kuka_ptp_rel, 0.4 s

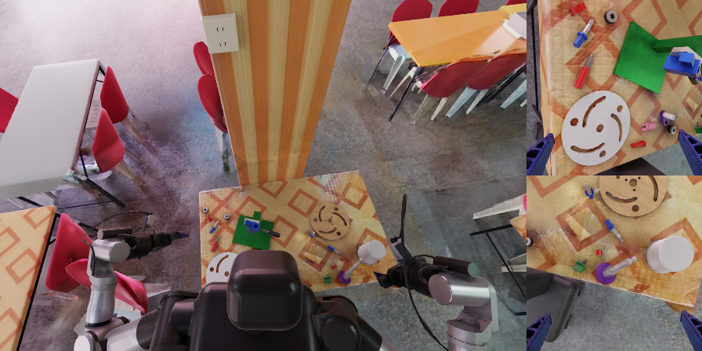R joints 61 -61 -88 -125 -115 92 -116, 157 -454 417, 37 17 -91, 39 -92 -2, 103. L joints 16 59 38 -118 97 88 66, 282 348 306, 36 -47 -81, 18 -82 55, 103. Camera 37 -32 1314, 48 2 -88, 0 -100 -2

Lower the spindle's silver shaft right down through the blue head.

R: PTP_REL {A1 3.62, A2 -0.05, A3 -0.99, A4 0.29, A5 -1.42, A6 -2.29, A7 -1.41}
L: PTP_REL {A1 -0.28, A2 0.65, A3 -0.31, A4 1.43, A5 1.33, A6 0.91, A7 -1.33}
